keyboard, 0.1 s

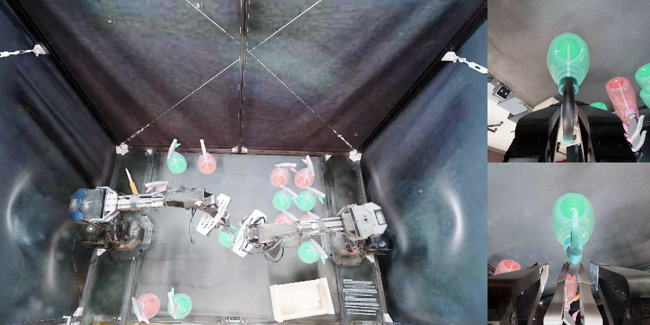R 12 976 206, -31 93 21, -51 2 -86, 42. L -33 1014 227, 34 92 -20, 53 -1 85, 10. Camera 1245, 3 90 44, 100 -3 0

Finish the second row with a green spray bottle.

L> x10
